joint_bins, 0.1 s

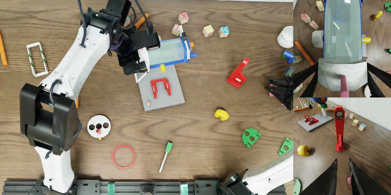R joints -48 123 85 -64 -57 -109, 346 -417 93, 53 65 -54, 79 -60 5, 26. L joints -20 117 103 -58 26 53, 410 27 155, 11 -50 -86, -97 -23 1, 94. Camera 40 33 856, 32 -3 -95, 0 -100 4

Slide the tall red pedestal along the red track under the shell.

131 127 126 131 128 132 64 128 128 128 128 128 128 135
